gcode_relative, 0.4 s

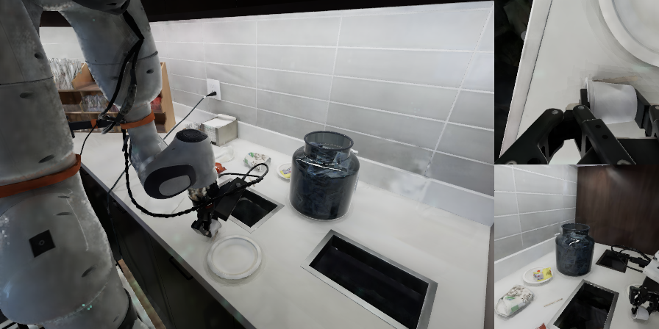R 335 130 27, 14 10 -99, -91 -37 -17, 44. Camera 25 -359 570, 60 63 -49, 72 -70 -1

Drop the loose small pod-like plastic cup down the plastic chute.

G91 G1 X64.5 Y10.9 Z18.7 A-0.9 B0.6 C0.1 S43.8
